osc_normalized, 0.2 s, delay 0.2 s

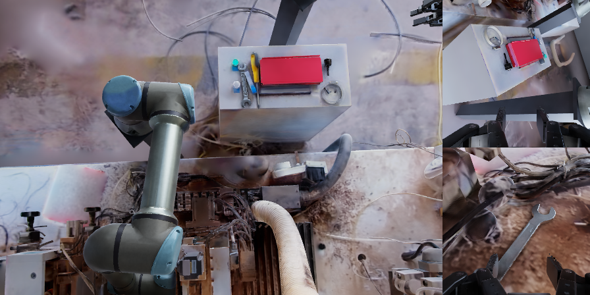R 391 -735 58, -61 -1 -79, 4 100 -4, 63. L 356 559 418, -49 -62 -61, -63 -24 74, 42. Camera 428 -374 1658, -13 11 -99, 65 76 0

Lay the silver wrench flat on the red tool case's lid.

[-0.069, -0.031, -0.087, 0.006, -0.001, 0.001, -0.19, 0.000, 0.000, 0.000, 0.000, 0.000, 0.000, 0.04]
